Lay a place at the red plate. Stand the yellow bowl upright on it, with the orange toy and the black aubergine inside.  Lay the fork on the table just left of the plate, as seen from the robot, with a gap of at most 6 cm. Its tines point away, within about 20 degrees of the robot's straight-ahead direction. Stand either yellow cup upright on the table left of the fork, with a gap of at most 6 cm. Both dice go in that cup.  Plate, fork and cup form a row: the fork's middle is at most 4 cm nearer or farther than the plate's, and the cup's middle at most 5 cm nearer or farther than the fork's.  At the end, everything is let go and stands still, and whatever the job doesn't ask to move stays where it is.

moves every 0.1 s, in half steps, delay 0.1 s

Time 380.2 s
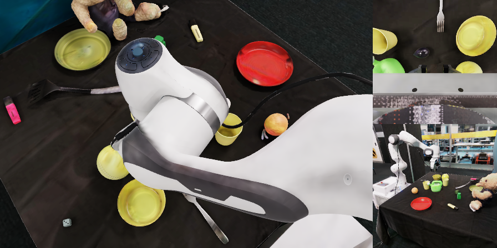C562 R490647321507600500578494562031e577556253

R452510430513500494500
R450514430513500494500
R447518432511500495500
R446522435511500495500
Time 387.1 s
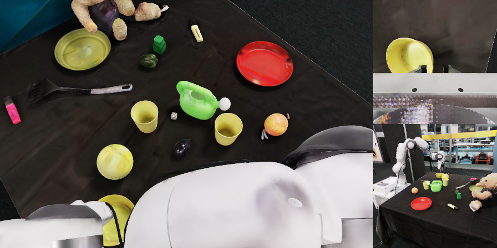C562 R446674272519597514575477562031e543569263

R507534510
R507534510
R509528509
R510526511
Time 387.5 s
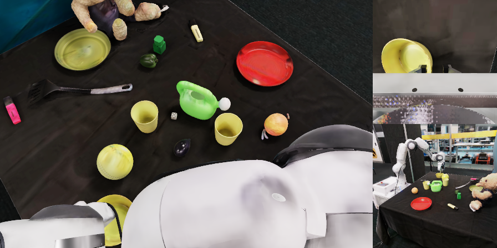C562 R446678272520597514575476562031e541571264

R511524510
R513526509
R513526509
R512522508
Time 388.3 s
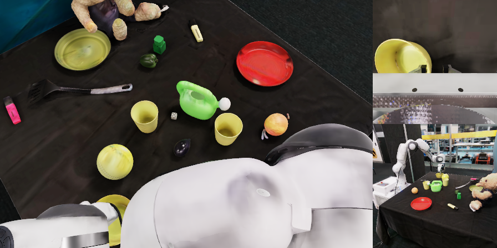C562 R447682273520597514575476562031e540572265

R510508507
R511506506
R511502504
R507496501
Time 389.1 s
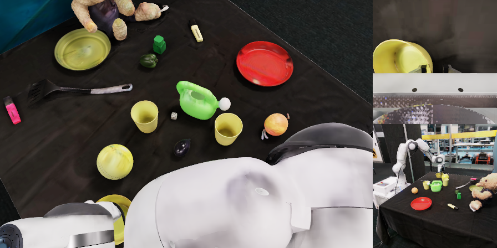C562 R447684274518597514575477562031e540572265

R504496498
hold
hold
hold
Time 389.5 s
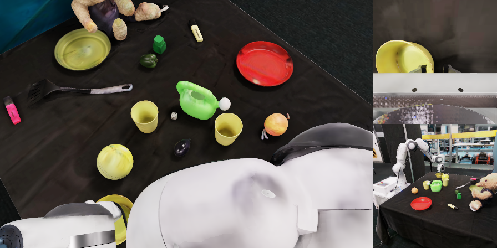C562 R448683274518597514575477562031e541571264

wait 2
R497500499498500501495
R497500499498500501495
R497500499498500501492
R497500499498500501492
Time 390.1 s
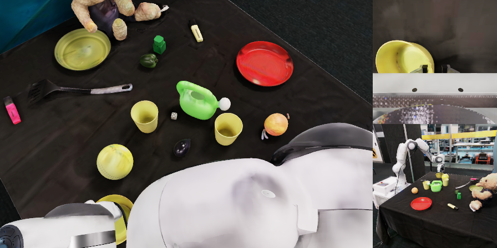C562 R448683274518597514575477562025e541571264

R497500499498500501492
R497502499500500500492
R498502501500500500492
R498502501500500500494
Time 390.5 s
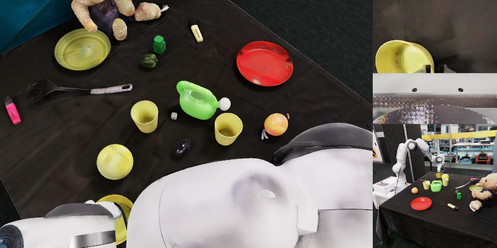C562 R448683274518597514575477562013e541571264

R498502501500500500495
R498502501500500500495
R498502501500500500495
R499502498
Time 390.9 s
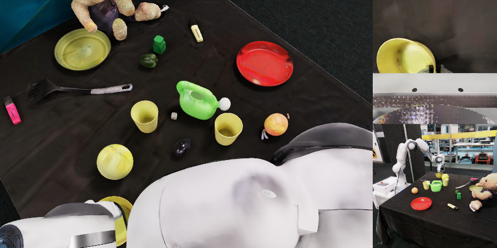C562 R448683274517597514575477562004e541571264

hold
hold
R499504498500500500506
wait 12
R497482497
R495460494
R510428513
R525396530
R552376560
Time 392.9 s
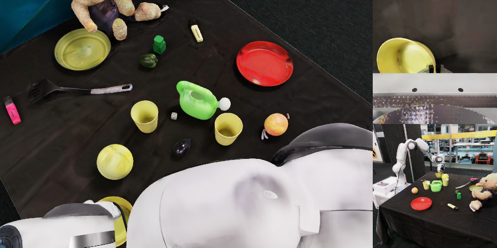C562 R448681274517597515576478562003e542570264

R575370582
R589388587
R595410582
R593428567
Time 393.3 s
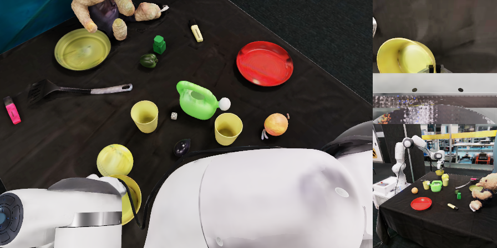C562 R453668285517597516576477561003e551565262

R589438560495498498500
R586440557495498498500
R582442559493498499500
R583442561494500501500
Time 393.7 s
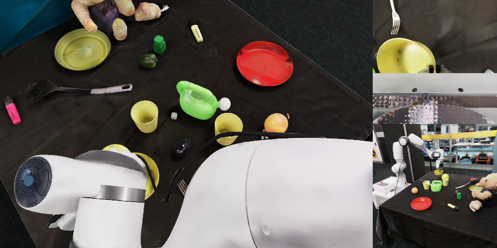C562 R463662296518597516575476561003e559561260

R584444563
R582444559
R582446559
R582448559
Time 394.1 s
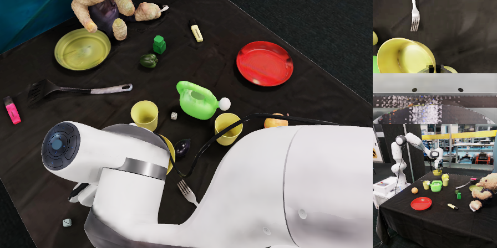C562 R473658307518597516576476561003e565559259

R581450557
R581452557
R581454557495498503500
R579456556495498503500
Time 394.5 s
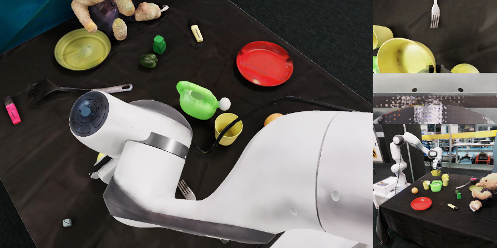C562 R483654318519597516576475561003e570557257

R579458556495498504500
R578460559495498504500
R577460557495498504500
R578462559495498504500
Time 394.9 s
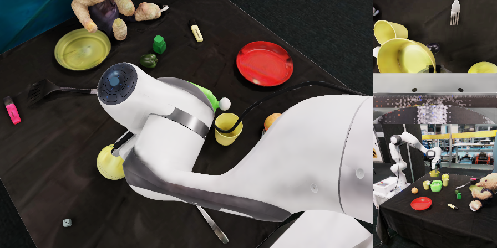C562 R492652328519597515575475561003e573556257

R578462559495498504500
R576464560498498505500
R576466560498498505500
R576468560
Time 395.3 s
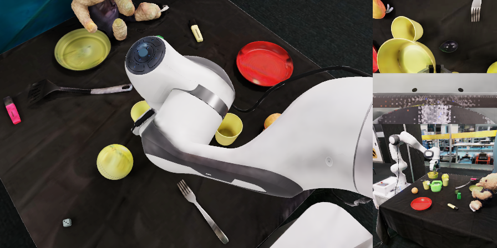C562 R502650339519597514576476560003e575556258

R576468560
R576470560
R577470561
R573470563
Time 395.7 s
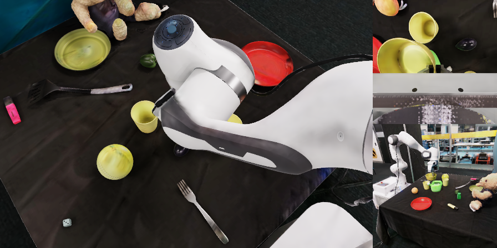C562 R512650349519597514576477560003e577556259

R572474566
R572476570
R568480572
R567484577
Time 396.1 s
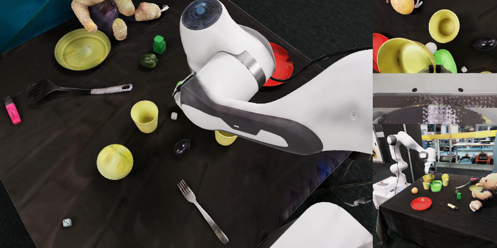C562 R522649358518597514577478560003e578556261

R565488583
R561492584
R562496586
R562500586
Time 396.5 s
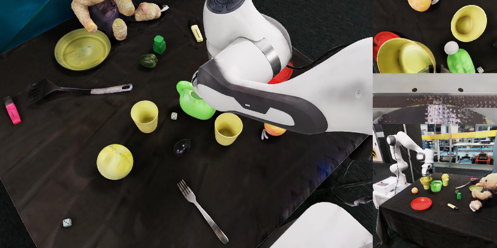C562 R532650368517597514577478560003e578557264

R561502584
R561506584
R559510585
R558512583
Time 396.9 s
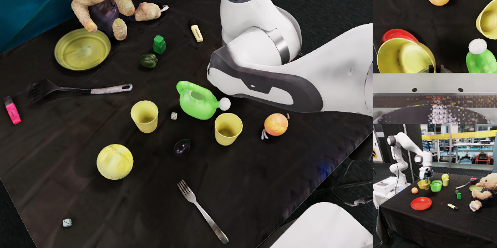C562 R542653379518597515576477560003e577559270

R555520580
R551528578
R548532575
R543542568495498504500
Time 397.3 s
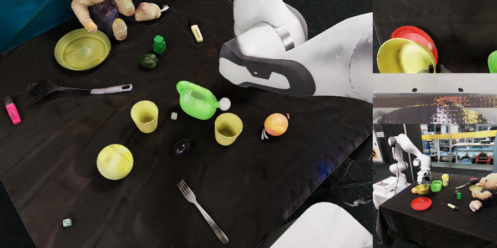C562 R551659389520597515576475561003e575562278

R538552564497498503500
R533554557498498505500
R522534543498498505500
R516528534498498505500
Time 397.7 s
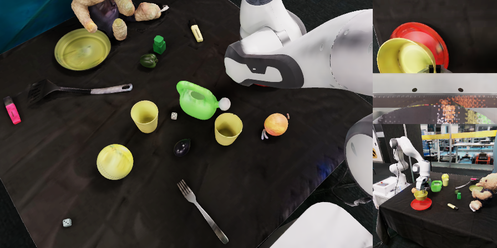C562 R556670395520597515575475561003e572566286

R508520527498498505500
R506518523498498505500
R507512521498498505500
R507510521498498505500
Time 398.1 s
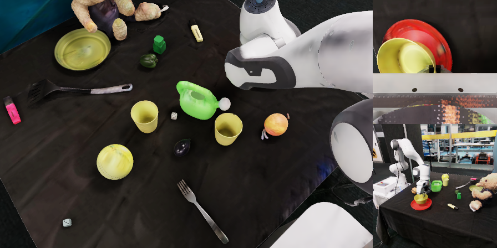C562 R557677397520597515575475561003e571569290

R507506521498500505500
R507502519
R507496519
R506496517
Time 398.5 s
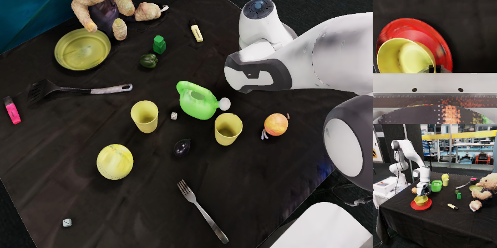C562 R558681397520597514575476562003e570570293

R506496517
R506498517
R506496517
R506492517
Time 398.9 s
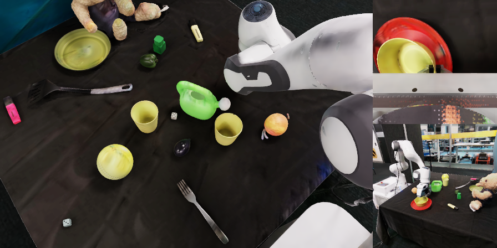C562 R558683397520597514575476562003e570571294

R506488517
R506488517
R506488517
R507488515
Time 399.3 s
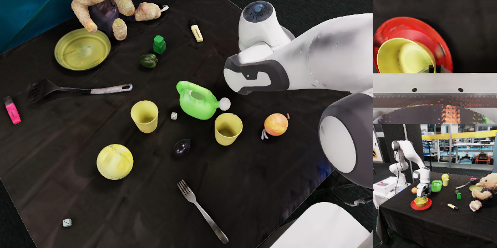C562 R558683398519597514575476561003e570571294

R505490511
R502492504
R499496498
R497498495
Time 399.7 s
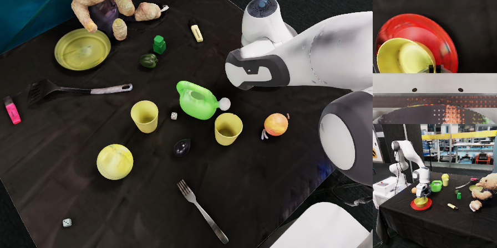C562 R559682400517597515576477561003e570572295

R497500495
R496498495
R497498497
R497498497
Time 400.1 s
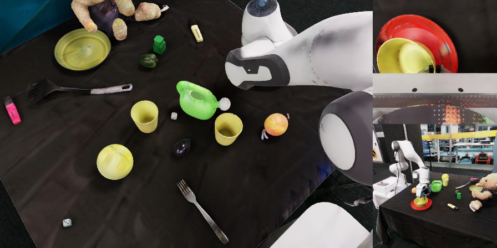C562 R559682400518597514576478562003e570572295

R497498497
R497498497
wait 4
R499498498500500500524
R499498498500500500523
R499498498500500500513
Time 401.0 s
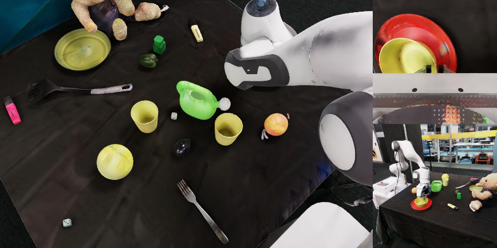C562 R558682400518597514575478562019e570572295

hold
hold
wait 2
R498478496
R495460494
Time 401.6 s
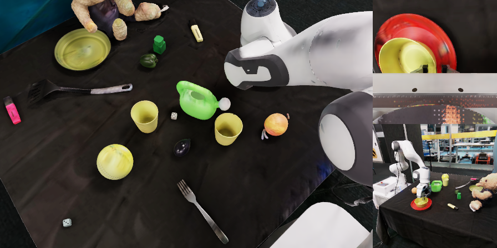C562 R558682400518597514575478562026e570571294

R487426482
R483400473
R472396445501500502500
R467402418499500503500
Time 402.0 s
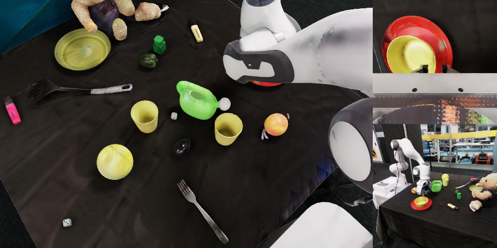C562 R556672398518598513575478562026e571568289

R465430400
R467454390498502505500
R475474397
R477484398499504503500
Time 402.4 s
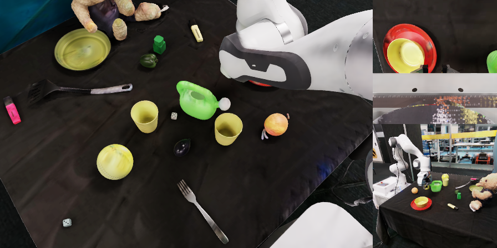C562 R549659387515598512575481563026e575561278

R478488400499504503500
R478488404
R477488403499504503500
R476490401
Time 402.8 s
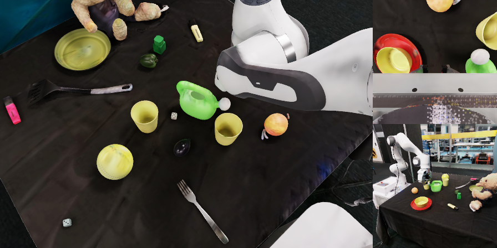C562 R544657374513599509575484564026e578558269

R478492404502504504500
R475494403500504504500
R476496401500504504500
R476498405500506504500
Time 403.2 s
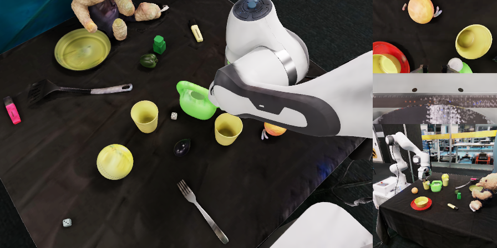C562 R539656361512599508576486564026e581556260

R475500403501506506506
R474500400501506506506
R476502405501504506500
R475502403501504506500
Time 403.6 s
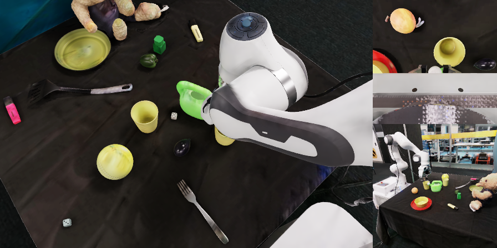C562 R534656348510599506576489564031e585555253

R476504401501504506500
R477506407500506504500
R478508404500506504500
R476510405500506504500
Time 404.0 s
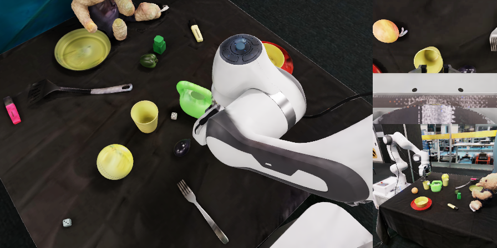C562 R529657335508600504576492564031e588555246

R479512411503506505500
R478514409503506505500
R478516409503506505500
R478518413503504507500
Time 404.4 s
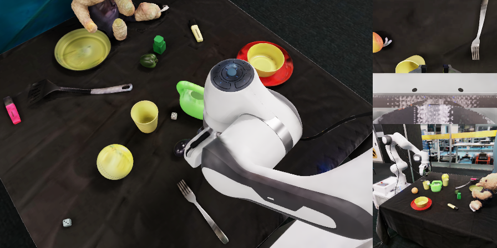C562 R524659322506600501577494564031e591555241

R476522414503504507500
R476526414503506507500
R478526420503506507500
R477534422503506507500
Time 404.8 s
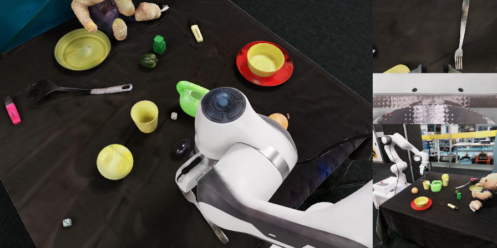C562 R519662309505600499577497564031e594556238

R477540422504506509500
R480542428504506509500
R486546440505504506500
R490546454504504505500
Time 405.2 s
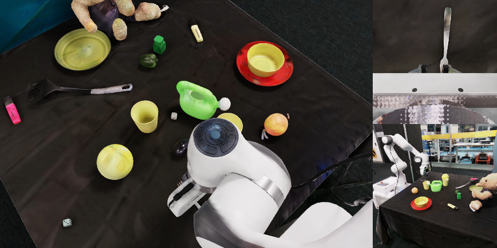C562 R515668298502600498577500564031e594556237

R491544467504506505500
R491542476504506505500
R491540480503506503500
R491534486
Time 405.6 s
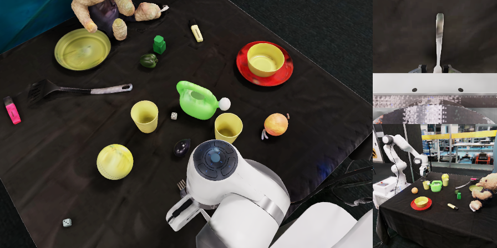C562 R514672292501600499577500564031e594556237

R492532493
R492532497
R492532497
R494534496
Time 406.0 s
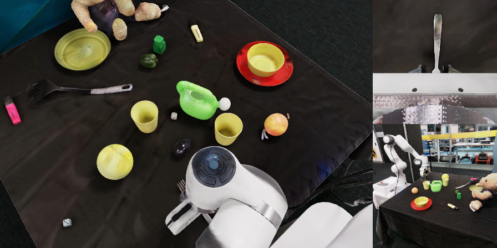C562 R513675291501600499577500563031e592555239

R494534496
R494530496
R495524498
R497518497
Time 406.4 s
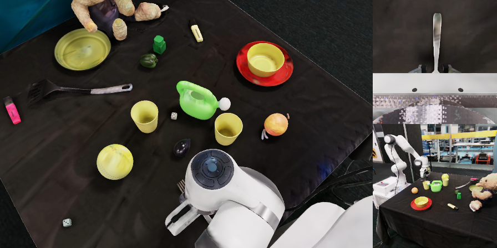C562 R513678291501600499577500563031e590555240

R497514497
R497512497
R497512497
R497512499
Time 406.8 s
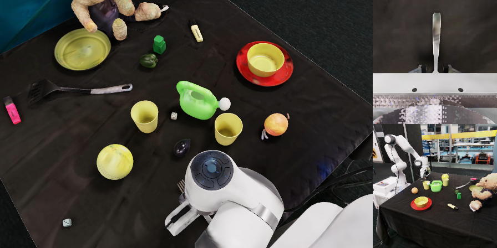C562 R513679290501600499578500563031e589555241

R499510498
R500506500
hold
hold
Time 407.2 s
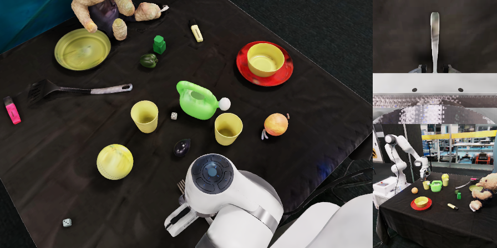C562 R513680290500600500579500562031e588555242

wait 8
R499510503
R499518503
R501526502
R503528501
R503530501
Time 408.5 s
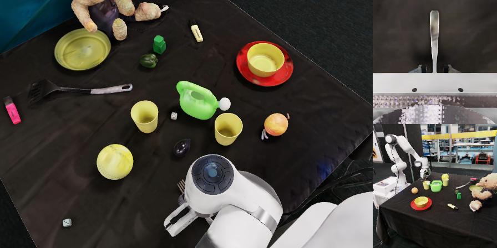C562 R512681290499600500579501562031e587555243

R503530501
R503530501
R503530501
R505528502
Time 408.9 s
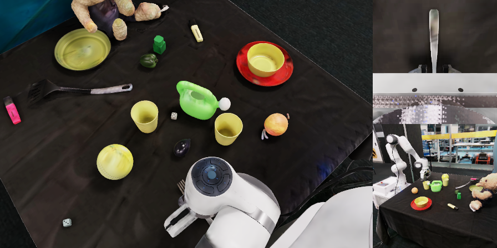C562 R512685290499600500579501562031e584555245

R505520502
R506514504
R506510504
R504508505
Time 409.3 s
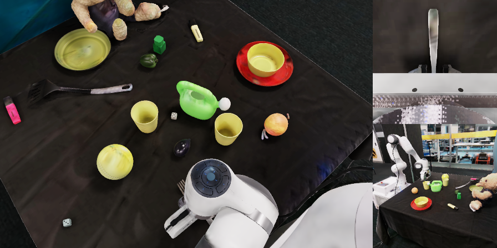C562 R512687290499600499579501562031e582555247

R504508505
R504508505
R504506505
R503504503
